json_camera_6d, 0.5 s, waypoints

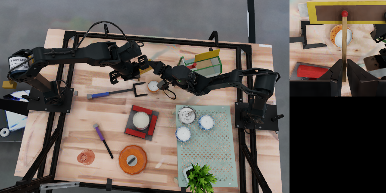R 38 -148 950, -76 -50 42, 45 8 89, 58. L -30 -87 900, 49 27 83, 85 -36 -38, 5. Camera 1005, 1 -25 -97
{"right": {"position": [0.038, -0.148, 0.950], "rotation": [0.477, -0.864, -0.159, 0.445, 0.081, 0.892], "gripper": 0.058}, "left": {"position": [-0.030, -0.087, 0.900], "rotation": [-0.200, -0.892, 0.405, 0.850, -0.364, -0.382], "gripper": 0.005}}

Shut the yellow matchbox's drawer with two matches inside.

{"right": {"position": [0.038, -0.148, 0.950], "rotation": [0.477, -0.864, -0.159, 0.445, 0.081, 0.892], "gripper": 0.046}, "left": {"position": [-0.065, -0.070, 0.918], "rotation": [-0.202, -0.893, 0.402, 0.852, -0.363, -0.378], "gripper": 0.000}}
